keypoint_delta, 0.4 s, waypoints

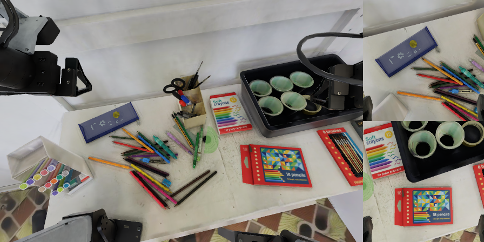R 295 255 194, 3 89 46, 99 1 -10, 98. L -258 246 239, 3 88 48, 100 0 -6, 98. Camera 567, -4 86 51, 100 4 0

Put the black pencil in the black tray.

R493512494500501487477499512
